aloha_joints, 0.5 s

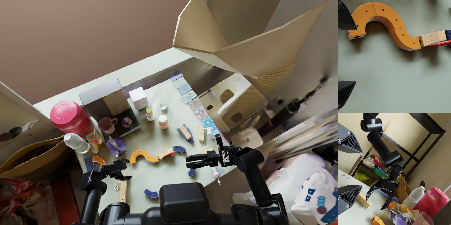R joints -3 -39 6 -118 -56 65 61, 290 -56 334, -13 98 -15, 63 -3 -77, 57. L joints 19 37 6 -98 -18 0 -67, 299 297 68, 17 -52 -84, -97 -22 -7, 86. Camera 64 28 1450, 42 1 -91, 0 -100 -1
[0.337, 0.642, 0.104, -1.704, -0.322, -0.004, -1.172, 0.83, -0.052, -0.674, 0.104, -2.051, -0.972, 1.139, 1.060, 0.55]

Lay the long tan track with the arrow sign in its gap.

[0.470, 0.705, 0.333, -1.535, -0.385, -0.375, -1.321, 0.83, -0.052, -0.674, 0.104, -2.051, -0.972, 1.139, 1.060, 0.56]
